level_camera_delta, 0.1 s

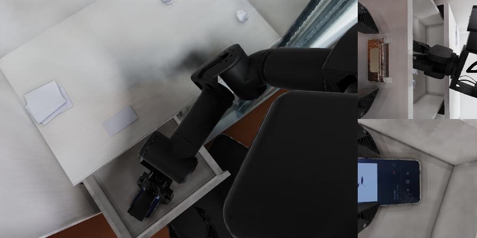R -92 919 -44, -18 94 -28, -84 0 54, 78. L 8 876 -108, -56 33 76, 80 0 59, 90. Camera 949, 0 97 23, 100 0 0

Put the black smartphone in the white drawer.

R502501498500500500486 L500500500500500500501
